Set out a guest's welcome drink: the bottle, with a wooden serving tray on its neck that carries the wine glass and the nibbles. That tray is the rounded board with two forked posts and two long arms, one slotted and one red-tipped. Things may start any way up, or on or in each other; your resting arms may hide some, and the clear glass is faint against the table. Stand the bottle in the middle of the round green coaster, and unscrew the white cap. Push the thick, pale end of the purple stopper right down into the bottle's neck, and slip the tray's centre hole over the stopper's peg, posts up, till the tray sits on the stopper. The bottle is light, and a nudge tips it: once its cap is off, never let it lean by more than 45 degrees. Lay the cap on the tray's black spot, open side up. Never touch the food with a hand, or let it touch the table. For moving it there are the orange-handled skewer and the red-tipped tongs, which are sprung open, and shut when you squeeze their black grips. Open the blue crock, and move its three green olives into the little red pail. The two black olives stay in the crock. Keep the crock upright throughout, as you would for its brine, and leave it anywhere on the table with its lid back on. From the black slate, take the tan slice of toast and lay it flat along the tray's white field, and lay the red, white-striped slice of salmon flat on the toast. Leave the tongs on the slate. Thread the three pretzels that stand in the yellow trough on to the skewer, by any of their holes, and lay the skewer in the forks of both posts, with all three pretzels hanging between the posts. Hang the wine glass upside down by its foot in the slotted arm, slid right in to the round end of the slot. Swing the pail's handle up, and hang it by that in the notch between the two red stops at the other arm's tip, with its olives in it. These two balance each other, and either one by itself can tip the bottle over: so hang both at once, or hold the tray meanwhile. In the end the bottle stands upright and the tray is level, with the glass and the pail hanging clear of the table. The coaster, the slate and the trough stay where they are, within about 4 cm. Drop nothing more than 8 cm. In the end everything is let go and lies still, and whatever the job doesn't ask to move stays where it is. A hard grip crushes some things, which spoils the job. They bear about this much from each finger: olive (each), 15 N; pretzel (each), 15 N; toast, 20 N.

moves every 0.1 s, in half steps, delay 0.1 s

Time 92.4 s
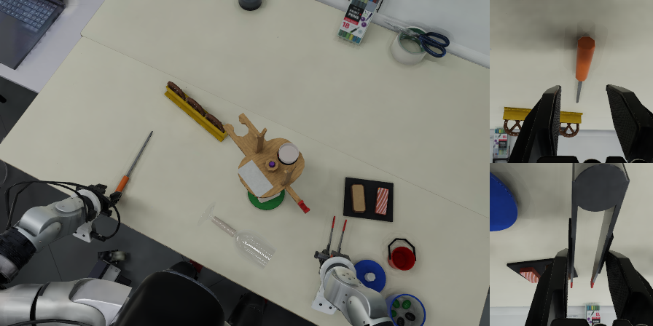C572 R549723270509589544406493533027e555661210 L424727306521582553407500537034e396666247

R522472460502536530500
R522472460503534532500
R525472460503534532500
R527472461503534532500
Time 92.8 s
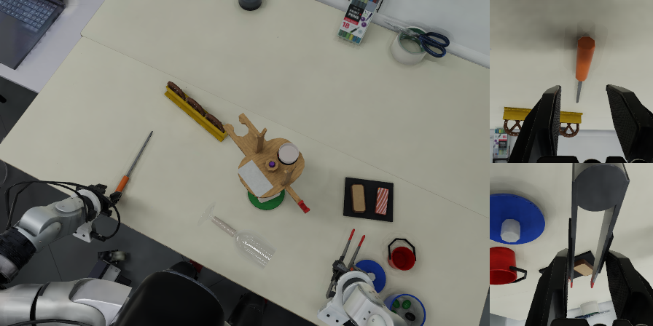C572 R553718263503590544417478551027e552655202 L424727306521582553407500537034e396666247

R527474464503534532500
R530474467505536531500
R530474467506536533500
R530476467504536534500
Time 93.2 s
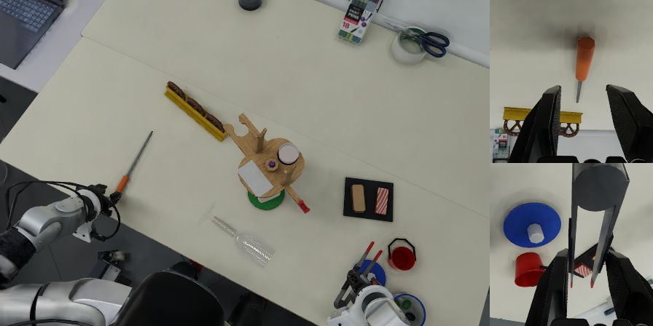C572 R558712257496588547434463565027e549652197 L424727306521582553407500537034e396666247

R529478465505534536500
R531478468505534536500
R533476468505534536500
R532476470505534536500
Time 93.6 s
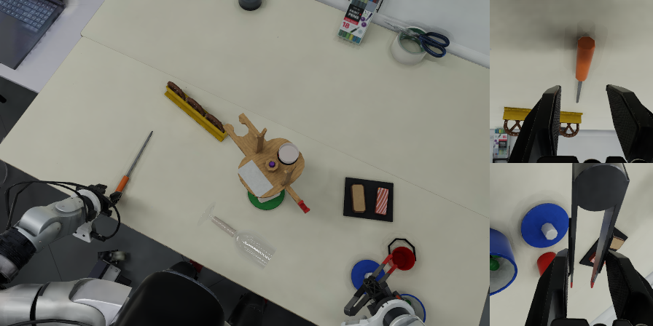C572 R563708252489585551455450574027e548650195 L424727306521582553407500537034e396666247

R530478471507534537500
R530480476507534537500
R530480476506532538500
R529480478505532536500
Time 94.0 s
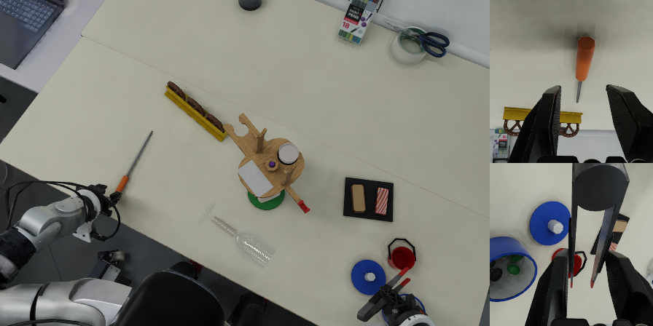C572 R568704248482580557481440578027e549651196 L424727306521582553407500537034e396666247

R532478479505532536500
R530480480506532535500
R532480484506532535500
R533480481506534533500
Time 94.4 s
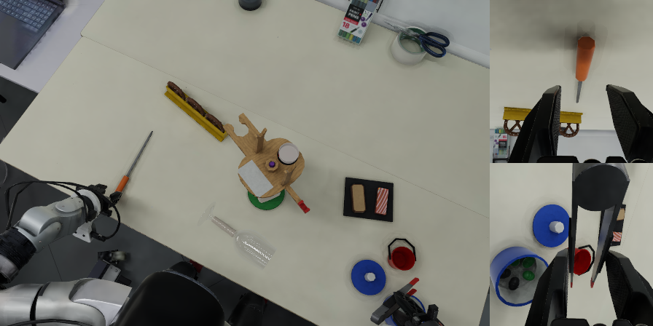C572 R572702246475574562507438578027e551655199 L424727306521582553407500537034e396666247

R533480485506534533500
R532482484506534533500
R531486486506534533500
R532488484504536534500
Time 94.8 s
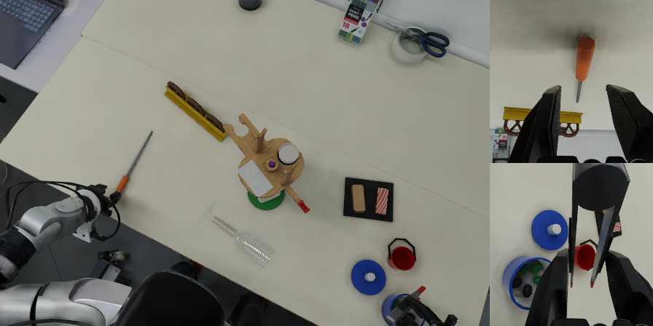C572 R575699244470567568533440573027e553658200 L424727306521582553407500537034e396666247

R532490484501536533500
R530492485501536533500
R528496484499534534500
R526498485499534534500
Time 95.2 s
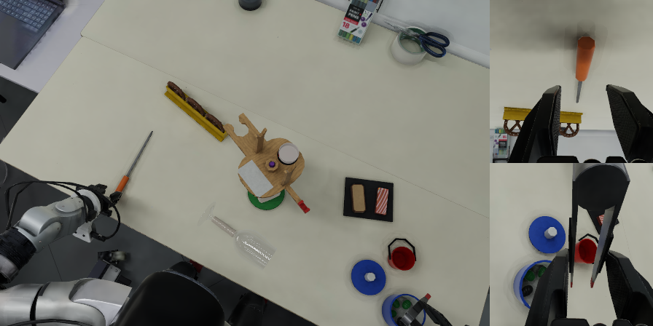C572 R579697243470559575557449564027e553660200 L424727306521582553407500537034e396666247

R526500485498534532500
R526502485498536532500
R523504484498536532500
R521504485498536530500
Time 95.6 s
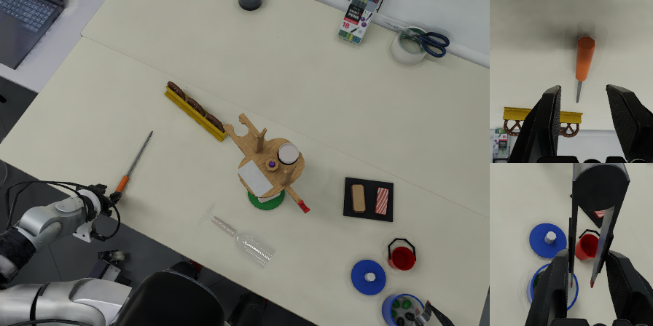C572 R582698241472553580577463552027e553661200 L424727306521582553407500537034e396666247

R523498488498536528500
R520498490498536528500
R519504488498536528500
R517500494501536524500
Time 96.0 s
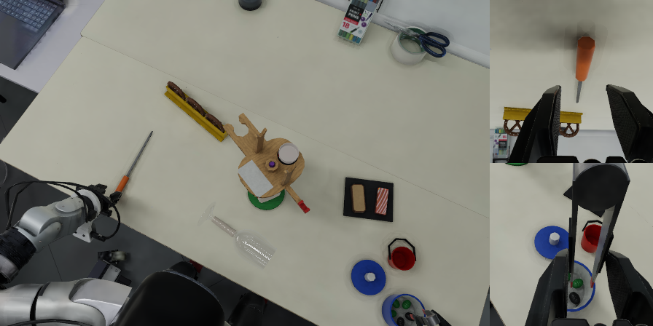C572 R583700239477551583590479537027e552660198 L424727306521582553407500537034e396666247

R517496503505534522500
R516482514508522512500
R515478521511520508500
R513490509505524511500
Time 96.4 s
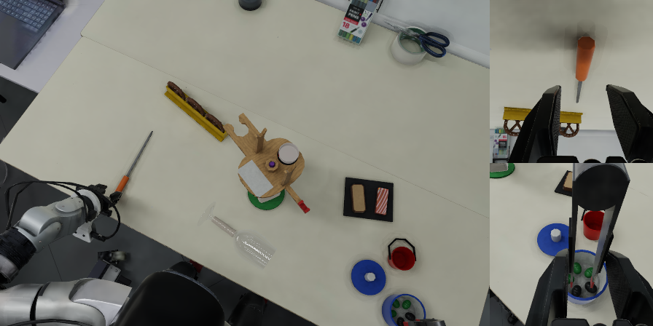C572 R584703237486549586598496518027e550658194 L424727306521582553407500537034e396666247

R512498501502524513500
R511482517509514504500
R509480518508506498500
R509490504
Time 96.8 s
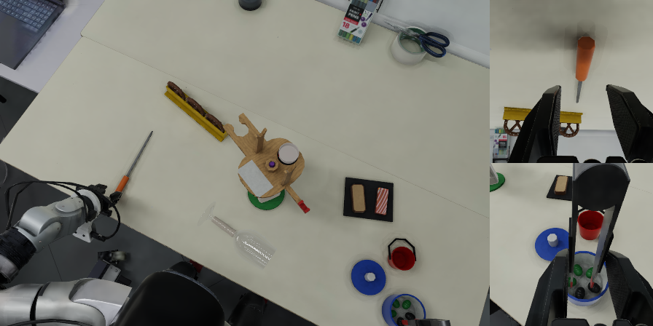C572 R585703237492548587600503508027e549657193 L424727306521582553407500537034e396666247

R507498496
R506500495
R506504490
R505502493
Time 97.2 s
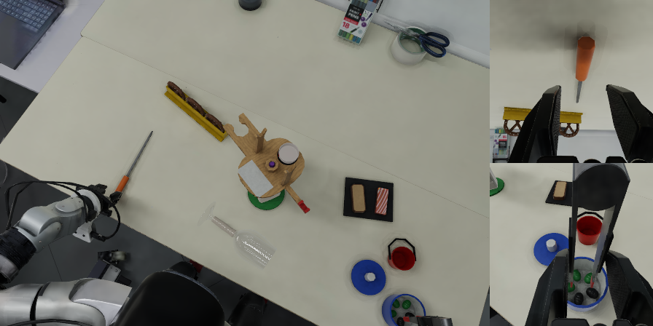C572 R585702238493547588600502507027e549656193 L424727306521582553407500537034e396666247

R505500497
R505502497
R504500498
R502504495
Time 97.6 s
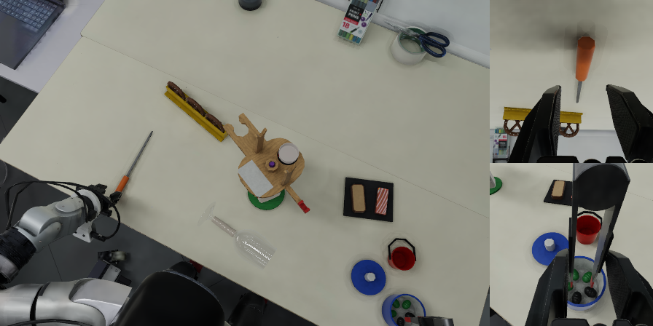C572 R586702238494547588600501507027e549656193 L424727306521582553407500537034e396666247

R498508492
hold
hold
hold
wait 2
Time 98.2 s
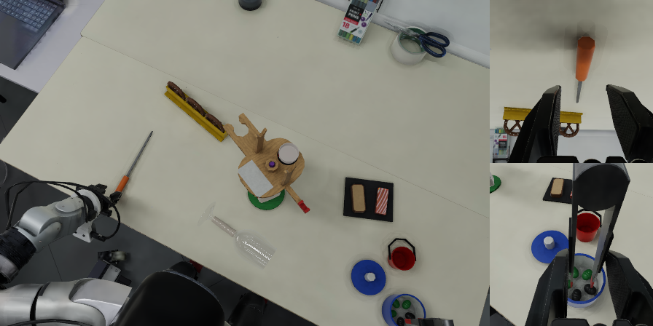C572 R586702237494548588600502506027e549656193 L424727306521582553407500537034e396666247

hold
R501502502501510502500
R505502504501522502500
R505494518504526498500
R506482538508524494500
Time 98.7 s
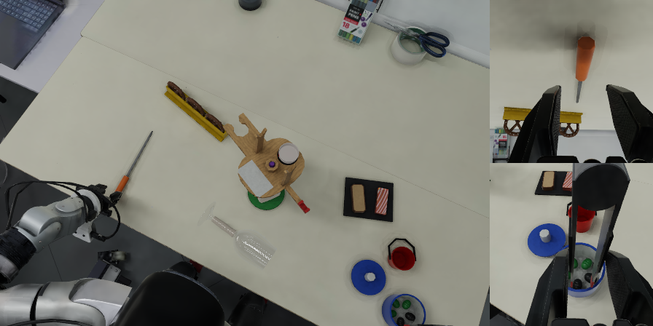C572 R587705235503550587600504495027e548656190 L424727306521582553407500537034e396666247

R502488535504524495500
R501496524501526497500e481500467
R502498521501526497500e481502471
R501500520499526498500
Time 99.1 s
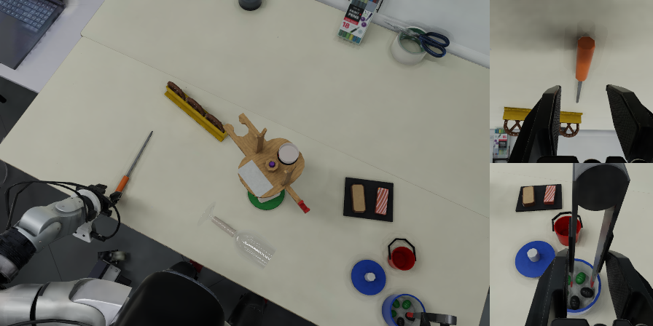C572 R588703239519547586597502477027e544654184 L424727306521582553407500537034e396666247

R500504518497526499500
R500498518499528498500
R501496520501528497500
R501496520502528499500
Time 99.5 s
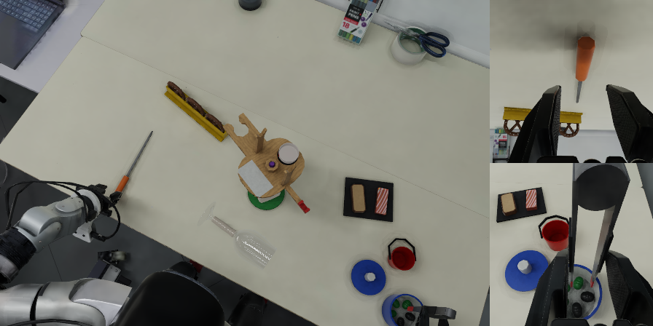C572 R589704241534548581592501461027e543654182 L424727306521582553407500537034e396666247

R501508515502520499500
R501520511502514499500e505516502
R500538504502506499500e512522510
R495550503
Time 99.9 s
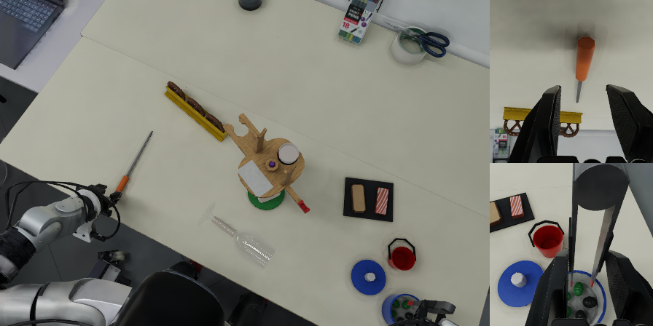C572 R590706244544547577586502449027e543655182 L424727306521582553407500537034e396666247

R495554491
R499538494
R499530494
R498526496e504520498
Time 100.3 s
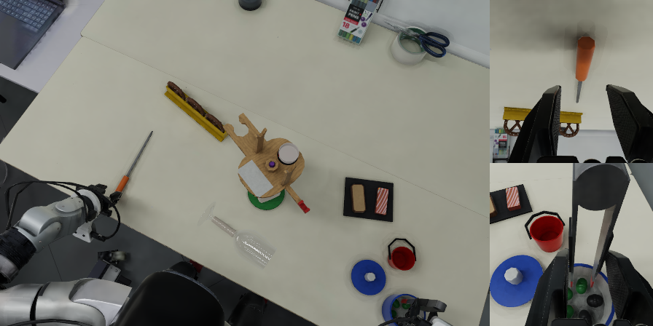C572 R589713244544547576586502449027e546658185 L424727306521582553407500537034e396666247

R498518496e499518494
R495514496
R494510496493496499500
R494502501
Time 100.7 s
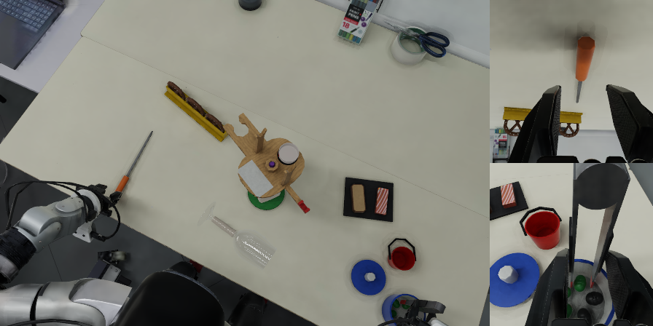C572 R590716243545547576585503447027e546661185 L424727306521582553407500537034e396666247

R495500503498496496486
R496496506501496497486
R496496506501496497490
R497498504500498500491
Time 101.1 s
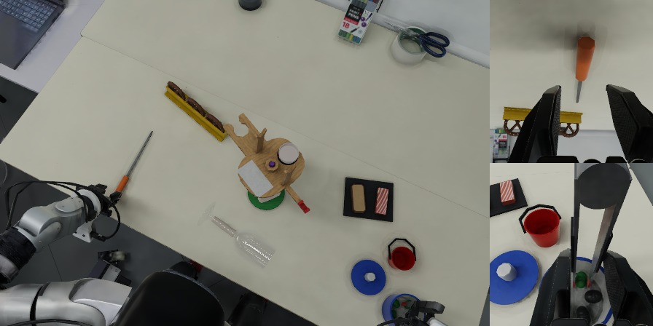C572 R590716243545547576585501448023e546661185 L424727306521582553407500537034e396666247

R497498504500498500491
R497494499
R494490496
R492476493
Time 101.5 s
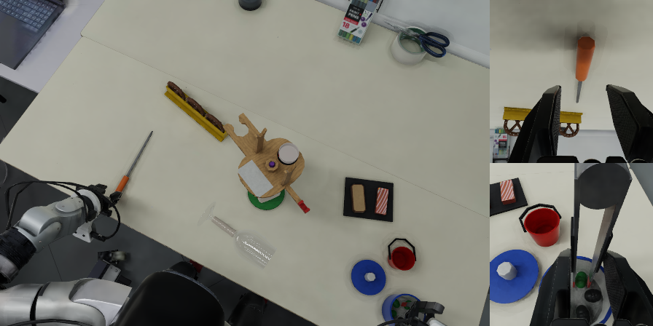C572 R589716243545548575586501448023e545660184 L424727306521582553407500537034e396666247

R491462496
R495442503
R498428510
R499422512
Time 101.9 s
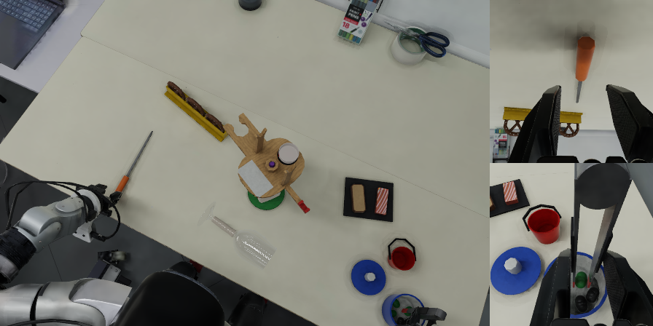C572 R588712240546549575585501447023e543657181 L424727306521582553407500537034e396666247

R498420510
R499444507e480498479
R499468507e489504488
R501490502
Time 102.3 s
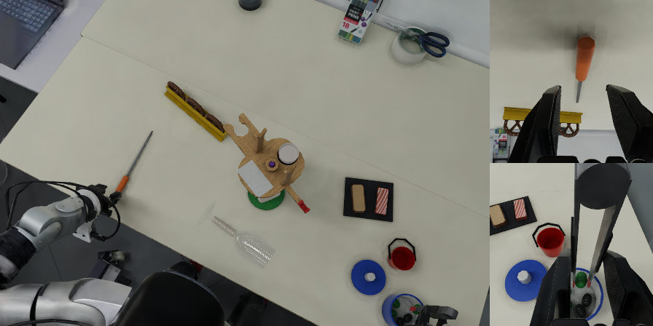C572 R588701241545548576586500449023e539654177 L424727306521582553407500537034e396666247

hold
hold
R503498496
hold
